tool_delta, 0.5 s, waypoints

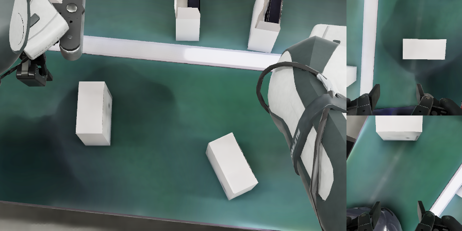R 250 679 207, 0 100 1, -43 -1 90, 63. L -214 674 297, 0 100 0, 1 0 -100, 62. Camera 852, 0 96 28, 100 0 0

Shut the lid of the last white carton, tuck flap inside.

R502499500500501501499 L500500500500500501499
